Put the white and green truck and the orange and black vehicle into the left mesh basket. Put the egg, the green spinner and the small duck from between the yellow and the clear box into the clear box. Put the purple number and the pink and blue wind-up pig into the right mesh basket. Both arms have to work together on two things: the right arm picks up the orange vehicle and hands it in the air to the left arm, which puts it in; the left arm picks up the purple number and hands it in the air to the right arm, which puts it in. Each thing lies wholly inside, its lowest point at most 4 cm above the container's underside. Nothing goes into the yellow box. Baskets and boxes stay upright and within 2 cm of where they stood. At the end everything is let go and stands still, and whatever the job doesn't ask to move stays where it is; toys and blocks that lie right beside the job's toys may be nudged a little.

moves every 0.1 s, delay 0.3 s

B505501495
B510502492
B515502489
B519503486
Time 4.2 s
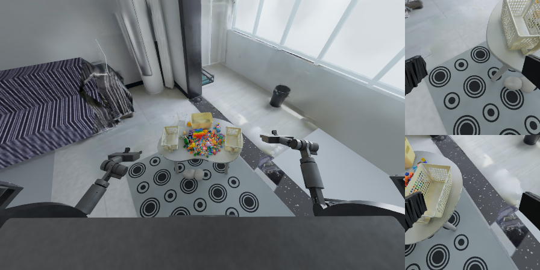C550 R619702417498567574600503501096e627665280 L367721395502569572600497500096e362668259 E500550

B521504485
B521504485
B521505484
B521505484
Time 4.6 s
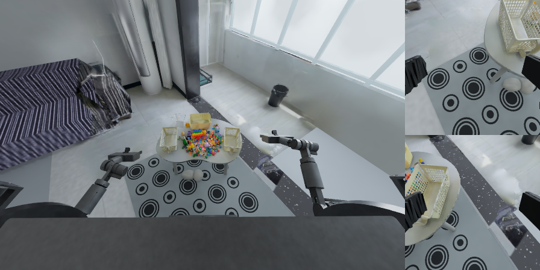C551 R623704413498567574600503501096e631667276 L371723391502569572600497500096e366669255 E500550

B521505484
B521505484
B521505484
B521505484
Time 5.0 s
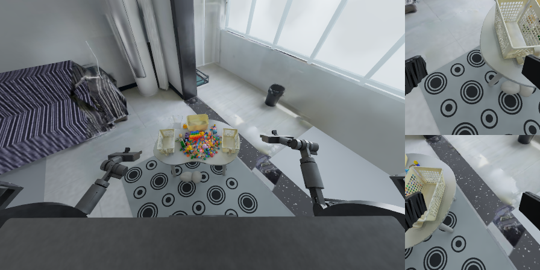C550 R621700416498567574600503500096e629663280 L369720395502569572600497500096e363666259 E500550

B521505484
B521505484
B521505484
B521505484
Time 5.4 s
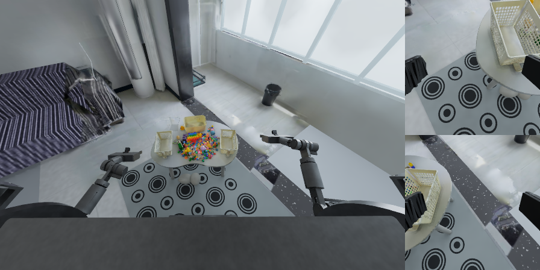C551 R621705416497567574600503502096e631668279 L369724390501569572600497501096e366671254 E500550

B521505484
B521505484
B521505484
B521505484
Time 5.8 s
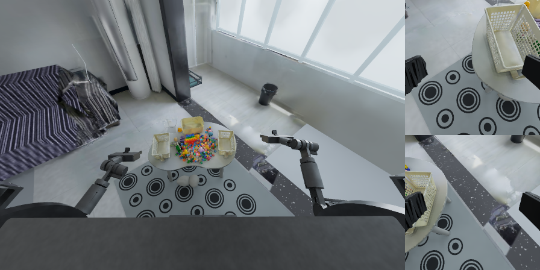C550 R617704415497567574600503501096e625667279 L365723393502569572600497500096e360670257 E500550

B522505484
B522505484
B521505484
B521505484
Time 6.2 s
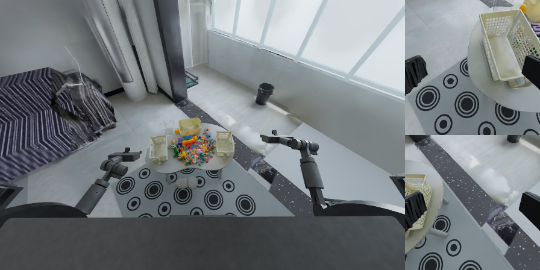C550 R626706412498567574600503500096e633668275 L374725391502569572600497499096e368671255 E500550

B521505484
B521505484
B521505484
B521505484
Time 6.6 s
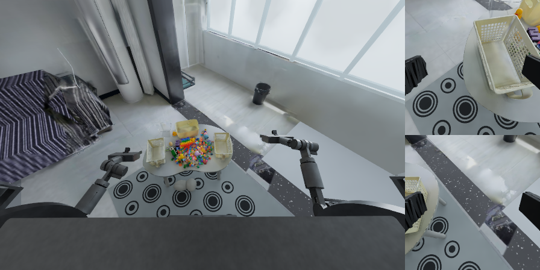C550 R625700416499567574600503499096e631663280 L373719398503569572600497498096e366665262 E500550

B521505484
B521505484
B521505484
B521505484
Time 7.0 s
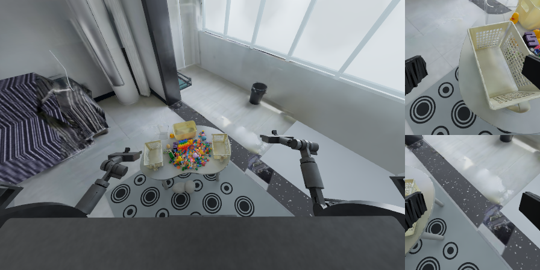C551 R622706419498567574600503501096e630669282 L370725396502569572600497500096e365671260 E500550

B521505484
B521505484
B521504484
B521504484
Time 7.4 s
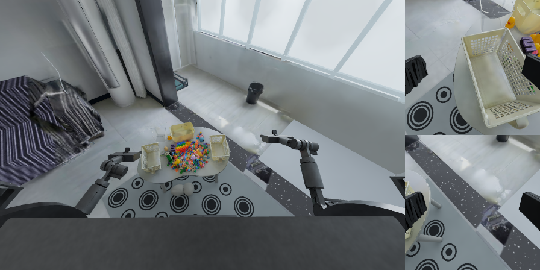C550 R623705415497567574600503502096e632668279 L371724391502569572600497501096e367671255 E500550

B521504484
B521504484
B521503484
B521503484
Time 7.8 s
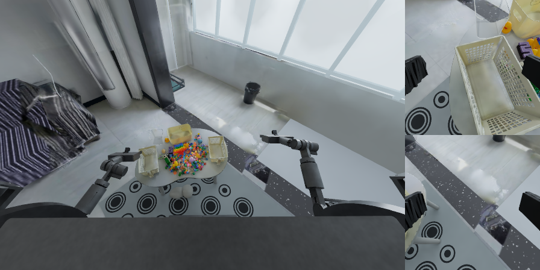C550 R622704420497567574600503501096e631667283 L371723396502569572600497501096e366670260 E500550

B522503484
B522502484
B522502484
B522502484
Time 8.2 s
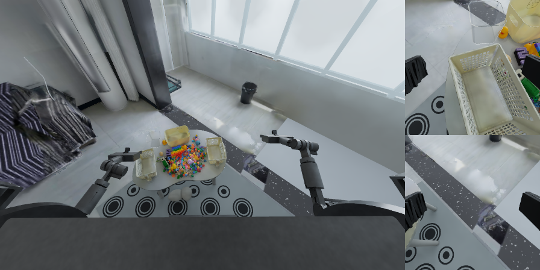C550 R622698418498567574600503500096e629661282 L370718398503569572600497499096e363664262 E500550

B522502484
B522501484
B522501484
B522501484
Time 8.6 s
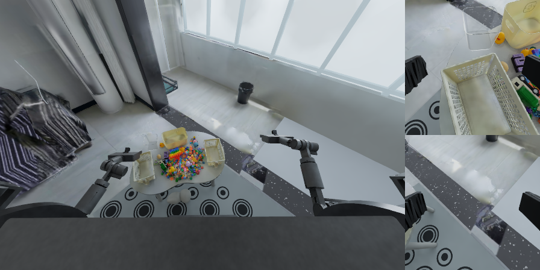C551 R626706419496567574600503503096e638669283 L375725391500569572600497502096e373671255 E500550

B522501484
B522502484
B521502484
B521502484
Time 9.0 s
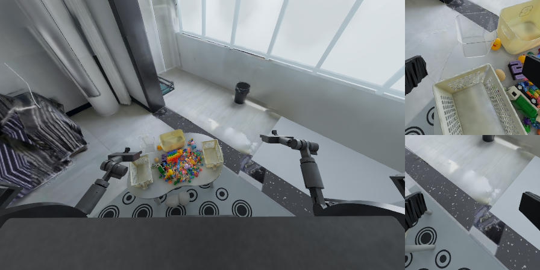C550 R625699416498567574600503501096e633662280 L373718394502569572600497500096e368665258 E500550

B521502484
B522502484
B522502484
B522501484
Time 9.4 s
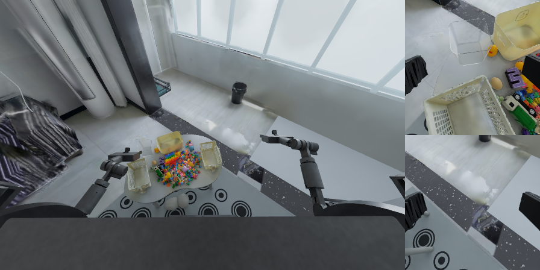C550 R624704418497567574600503501096e632667281 L372723395502569572600497500096e367670259 E500550

B522501484
B522501484
B522502484
B522502484
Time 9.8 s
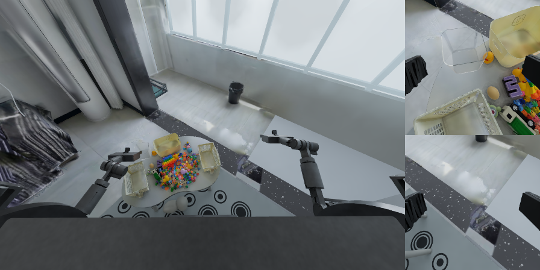C551 R624705413499567574600503498096e629668277 L372724397504569572600497498096e363671261 E500550

B522502484
B522502484
B522502485
B517501488
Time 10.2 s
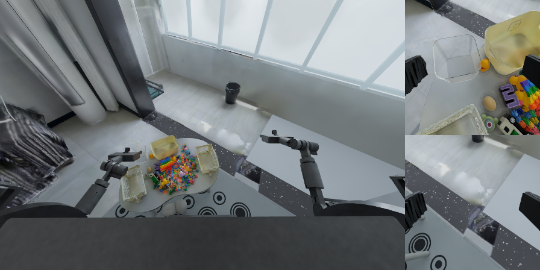C550 R626703415497567574600503502096e635665278 L374722390501569572600497501096e370668254 E500550

B512500492
B507499495
hold
hold
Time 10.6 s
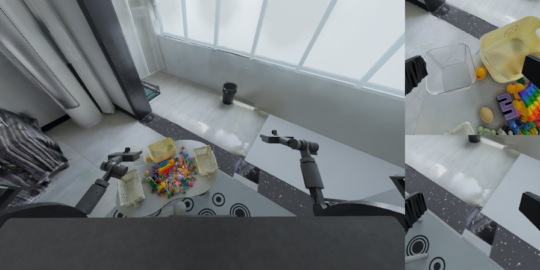C550 R623704417497567574600503501096e632667280 L371723393502569572600497501096e366670257 E500550

hold
hold
hold
L501496496496497499500
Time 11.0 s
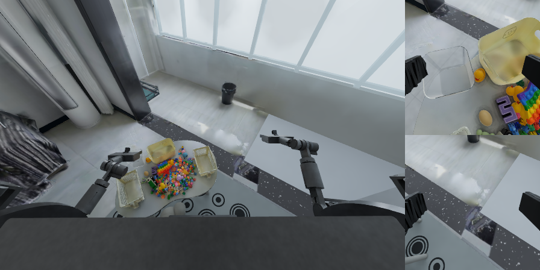C550 R624702418497567574600503502096e633665281 L372721393501569572600497501096e368668258 E500550

L502492493493494499500
L505481487486487498500
L507473480479482496500
L509468481478481495500
L509469481478480496500
L507476488485486497500
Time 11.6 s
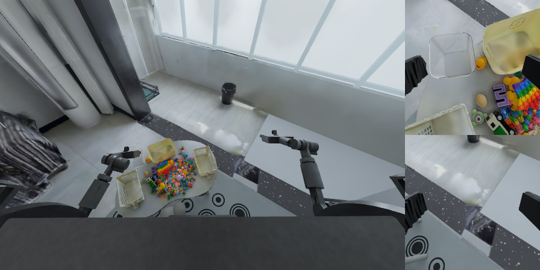C550 R624702418497567574600503502096e633665281 L373715386492584553598496520096e376667267 E500550

L505484494492492498500
L502494497496496499500
L501498501
hold
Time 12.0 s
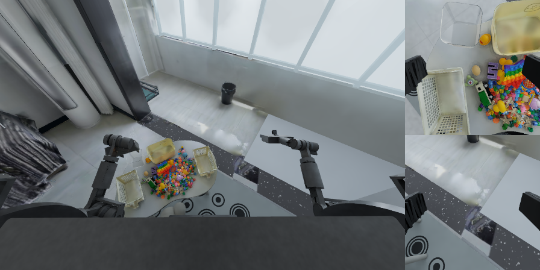C550 R624702418497567574600503502096e633665281 L375706380487594531592499540096e386665282 E500550

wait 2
R500507500e500507500 L500507500e500507499
R500514500e500514500 L500514500e500514499
R500518500e500518500 L500518500e500518499
R500518500e500518500 L500518500e500518499
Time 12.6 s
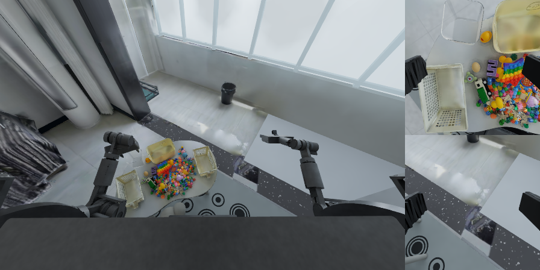C550 R624703418497567574600503502096e633666281 L376705379487595528591500542096e388665284 E500550

R500518500e500518500 L500518500e500518499
R500518500e500518500 L500518500e500518499
R500518500e500518500 L500518500e500518499
R500518500e500518500 L500518500e500518499
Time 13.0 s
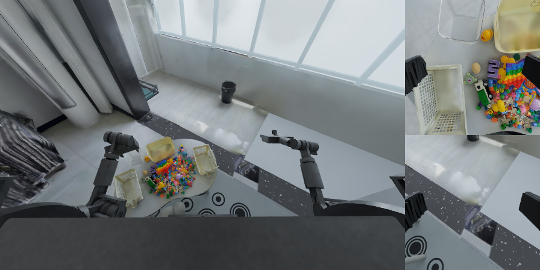C550 R620703415496567574600503502096e630666279 L372705375487595528590500543096e385665280 E500550

R500518500e500518500 L500518500e500518499
R500518500e500518500 L500518500e500518499
R500518500e500518500 L500518500e500518499
R500512500e500512500 L500512500e500512499
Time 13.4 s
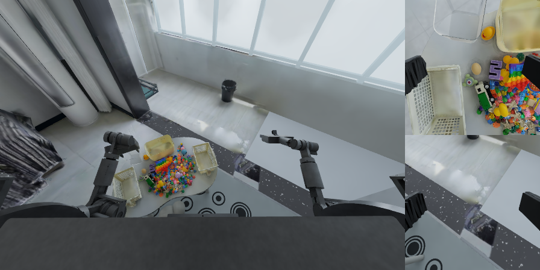C550 R623704422496567574600503502096e633666286 L375707382487595528590500543096e388666287 E500550

R500506500e500506500 L500506500e500506499
R500502500e500504500 L500502500e500504500
R500502500e500505500 L500502499e500505500
R500503500e500506500 L500503500e500506500
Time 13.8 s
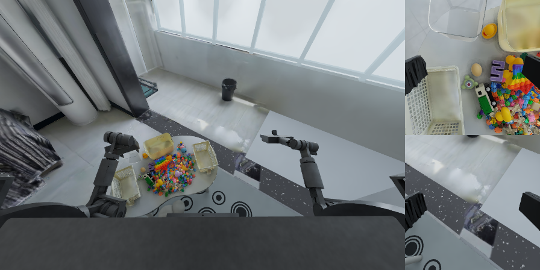C550 R622704413498567574600503501096e630667277 L373707377487595528591500541096e385666282 E500550

R500504500e500504500 L500504501e500504500
R500503500e500503500 L500503500e500503500
R500502500e500504500 L500502500e500504500
R500502500e500505501 L500502500e501505500
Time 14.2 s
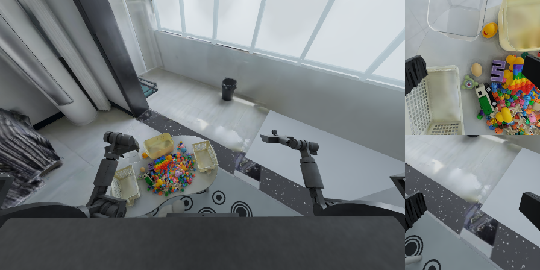C550 R622704413498567574600503501096e630667277 L373707377487595528591500541096e385666282 E500550

R500503500e500506501 L500503500e501506501
R500504500e500505500 L500504500e500505500
R500503500e500504500 L500503500e500504500
R500502500e500504500 L500502500e500504500
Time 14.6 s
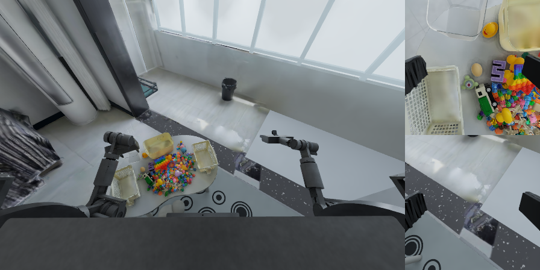C551 R621705413497567574600503501096e630667277 L373707377487595528591500542096e385666282 E500550

R500502500e500505501 L500502500e500505501
R500503500e500506501 L500503500e500506501
R500503500e500504500 L501503500e500504500
Re500502500 L500500500e500502500
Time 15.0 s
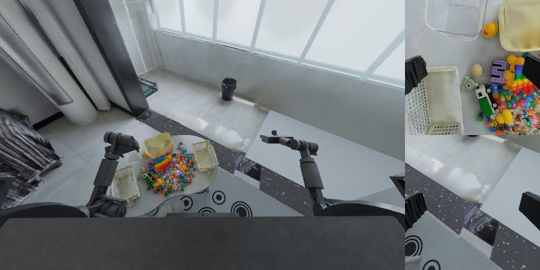C550 R626709417498567574600503500096e633671281 L377711383488595528591500541096e388670288 E500550

Re500502501 Le500502500
Re500502501 Le500502500
Re500502501 Le500502500
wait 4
L505506495499498500500
L511512489498495499500
L522523477496490498488
L531533468494486497488
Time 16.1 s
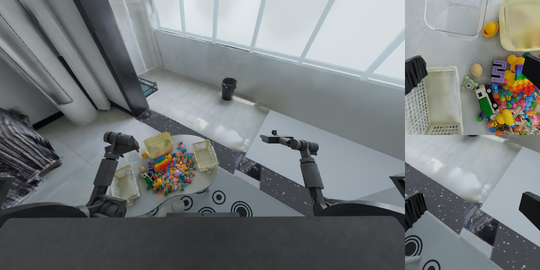C550 R626708417498567574600503500096e633670281 L377711383488595528591500541096e389670287 E500550

L536538463493485497485
L538539462493484497488
L535540465494485497487
L530541468494486497490
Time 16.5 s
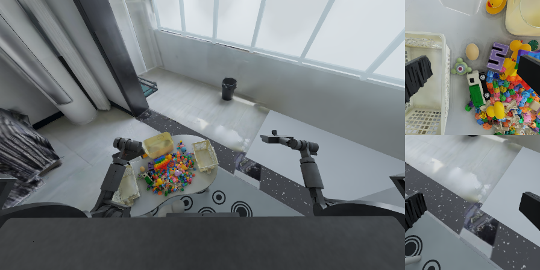C550 R626708417498567574600503500096e633670281 L387722373486597520583500556082e396670281 E500550

L517533481496492498500
L505524494e489503497
L500513498e487504499
L498504499
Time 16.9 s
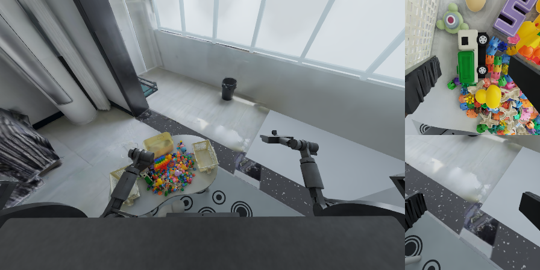C550 R626708417498567574600503500096e633670281 L400738359487599509570503572067e405670273 E500550

hold
hold
hold
L498511500
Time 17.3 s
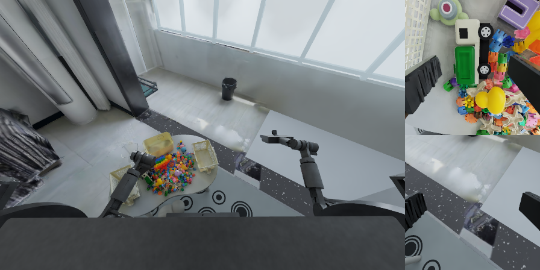C550 R626708417498567574600503500096e633670281 L401743358488599508569503572067e403670272 E500550

L496521500
L495525499
L495527500
L496521501
L497515501
L499508500500499500468e493501503
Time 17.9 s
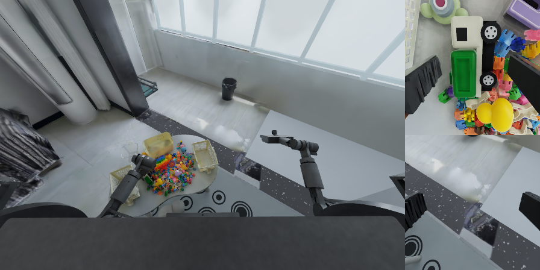C550 R626708417498567574600503500096e633670281 L400751358488599508569503572067e401671273 E500550

L500502500500499500468e494501502
L499500500500500501486
L500500499500500500486
L500501500500500500486
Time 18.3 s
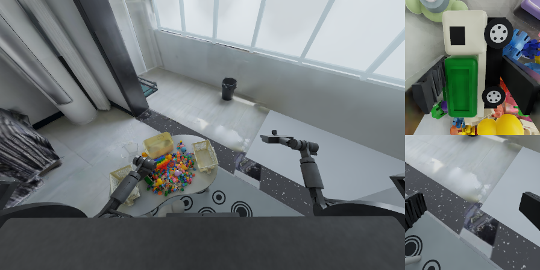C550 R626708417498567574600503500096e633670281 L399756359488599508568503573049e399671274 E500550

hold
hold
hold
hold
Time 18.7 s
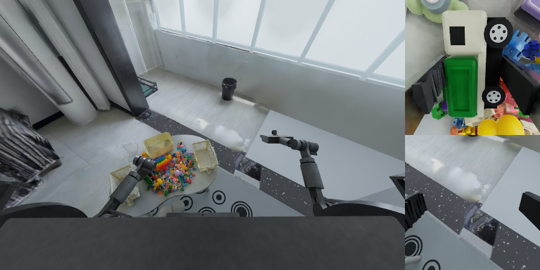C550 R626708417498567574600503500096e633670281 L399756359487599508568503573049e398671274 E500550

L501491499
L502483498
L505465497
L507449496
L507442495500501499490
L504439493500502499490
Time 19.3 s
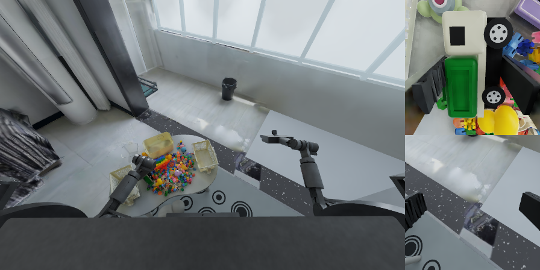C550 R626708417498567574600503500096e633670281 L399748358487599507568504573049e400671273 E500550

L483458480500508496490e480506488
L463479467500514494490e459511474
L451493461499515494490
L450499460498515493490
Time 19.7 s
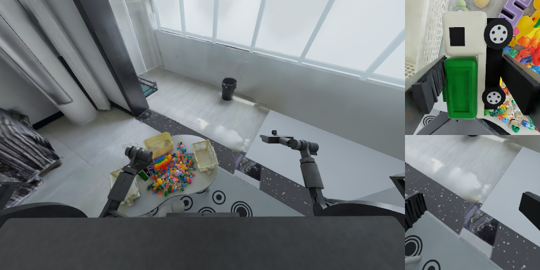C550 R626708417498567574600503500096e633670281 L400727354489599507571502570049e401671271 E500550

L454516465499514494490
L461531471499512495490
L479547484499506498490
L495559497
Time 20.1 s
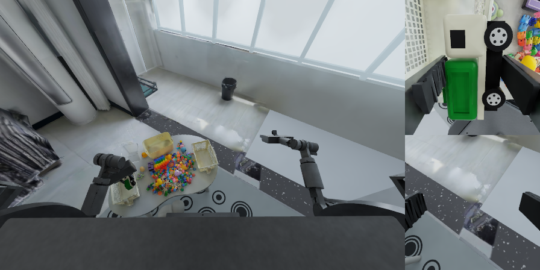C550 R626708417498567574600503500096e633670281 L381724339502600507585495552049e383674259 E500550

L502549500
L502535500
L501524500
L501516500
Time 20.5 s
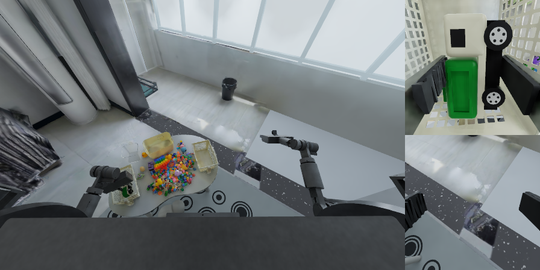C550 R626708417498567574600503500096e633670281 L374744334505600507589492546049e375673249 E500550

L501508500500500500514
L500502500500500500512
hold
hold
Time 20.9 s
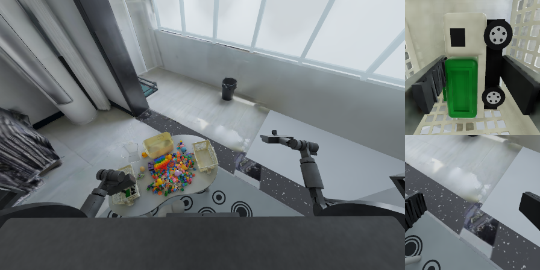C550 R626708417498567574600503500096e633670281 L374754334505600506589493546053e375674250 E500550

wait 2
L500491500
L499482499
L498463498
L497447497
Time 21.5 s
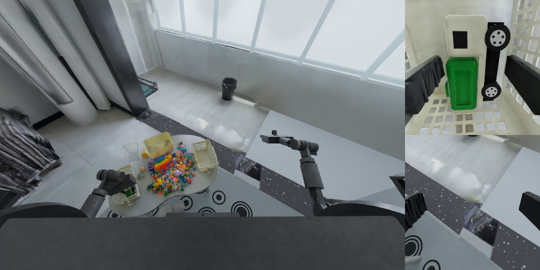C550 R626708417498567574600503500096e633670281 L374753334505600506589493546061e375674250 E500550

L503452511497513501500
L509460524494525503500
L510477533494531504500
L512493536493534503500
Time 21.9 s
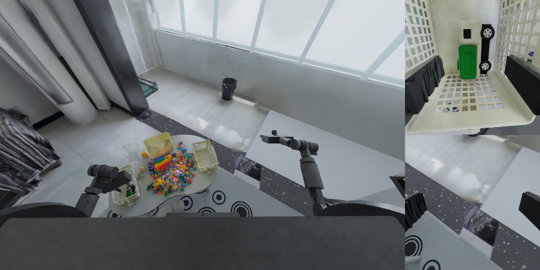C550 R626708417498567574600503500096e633670281 L374736334505600504591494542061e374673252 E500550

L512498536492534504500
L512498536492534504500
L512499535492535504500
L512499535492535504500
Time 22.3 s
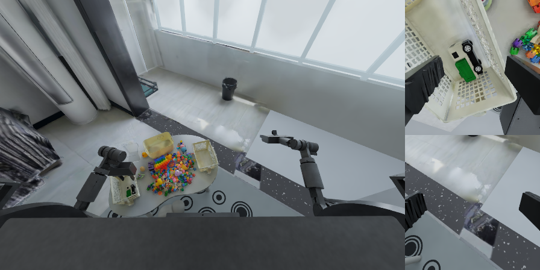C550 R626708417498567574600503500096e633670281 L379729346499600492600500495061e370672276 E500550

L512504535492534504504
L511509535492534504500
L501530519495522503500
L493548504498511501500
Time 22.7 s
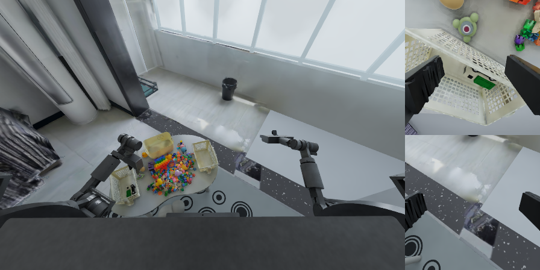C550 R626708417498567574600503500096e633670281 L385729361486598483583502444062e371666297 E500550

L492539495498505501500
L494524494
L497511497
L499503499
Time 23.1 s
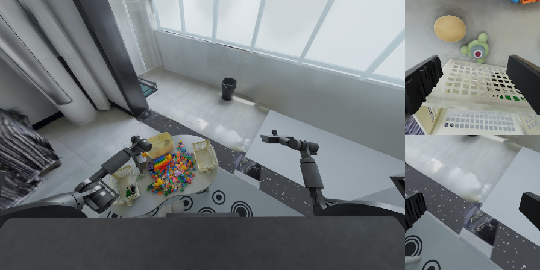C550 R626708417498567574600503500096e633670281 L385743368478596482563500423065e374662307 E500550

hold
hold
hold
hold
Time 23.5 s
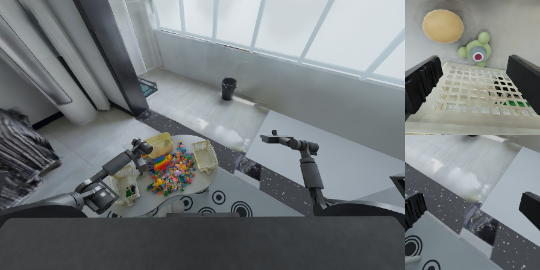C550 R626708417498567574600503500096e633670281 L384747366477596481563500423065e374662306 E500550

L498510498501501499500
L496520496
L494525493
L494526494
L495520495
L496513496
L498507498500501500466
